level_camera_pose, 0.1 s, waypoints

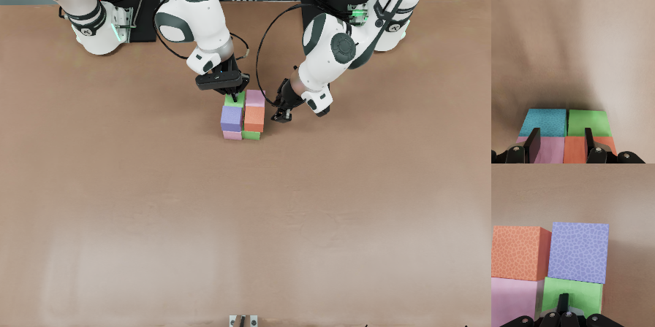R -44 904 537, 21 95 -21, -98 21 0, 0. L 83 938 506, -37 93 3, -9 0 -100, 48. Camera 1034, -1 94 33, 100 1 0
R489726384521595479402521500000 L521735377463593503491500400048

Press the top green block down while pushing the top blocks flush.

R489726384521595478402521500000 L520734376463593503490499401048
